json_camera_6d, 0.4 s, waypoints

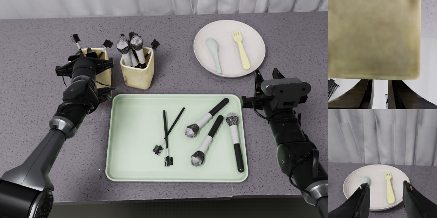R 244 -79 792, -10 -79 61, 99 -8 5, 36. L -214 -149 917, -14 -58 80, -99 16 -6, 21. Camera 857, -1 -47 -88
{"right": {"position": [0.244, -0.079, 0.792], "rotation": [-0.009, -0.610, -0.792, 0.995, -0.085, 0.054], "gripper": 0.036}, "left": {"position": [-0.214, -0.149, 0.917], "rotation": [0.098, 0.800, 0.591, -0.985, 0.163, -0.056], "gripper": 0.021}}

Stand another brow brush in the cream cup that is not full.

{"right": {"position": [0.244, -0.079, 0.792], "rotation": [-0.004, -0.611, -0.792, 0.995, -0.081, 0.057], "gripper": 0.036}, "left": {"position": [-0.174, -0.093, 0.853], "rotation": [0.104, 0.790, 0.604, -0.983, 0.175, -0.061], "gripper": 0.022}}
